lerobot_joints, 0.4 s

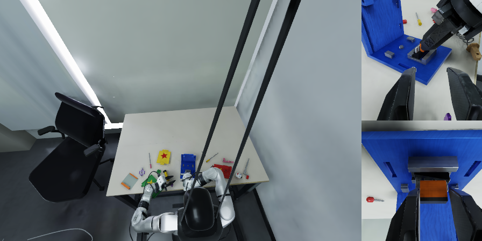R joints -103 -16 112 -11 -24 40 64, 305 9 50, 61 -9 -79, 15 99 0, 23. L joints -12 64 -27 6 -53 -18 -50, 262 115 83, 39 -90 -18, -92 -40 0, 28. Camera -77 75 1094, 65 -4 -76, -9 -100 -2
{"right_j1.pos": -103.1, "right_j2.pos": -16.1, "right_j3.pos": 111.8, "right_j4.pos": -10.9, "right_j5.pos": -24.2, "right_j6.pos": 39.9, "right_j7.pos": 64.0, "right_grip.pos": 28, "left_j1.pos": -12.0, "left_j2.pos": 64.1, "left_j3.pos": -27.3, "left_j4.pos": 5.8, "left_j5.pos": -53.1, "left_j6.pos": -18.4, "left_j7.pos": -50.3, "left_grip.pos": 34}

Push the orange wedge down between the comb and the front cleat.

{"right_j1.pos": -102.3, "right_j2.pos": -15.6, "right_j3.pos": 112.2, "right_j4.pos": -10.8, "right_j5.pos": -24.6, "right_j6.pos": 40.8, "right_j7.pos": 63.9, "right_grip.pos": 11, "left_j1.pos": -12.0, "left_j2.pos": 64.1, "left_j3.pos": -27.3, "left_j4.pos": 5.8, "left_j5.pos": -53.1, "left_j6.pos": -18.4, "left_j7.pos": -50.3, "left_grip.pos": 32}
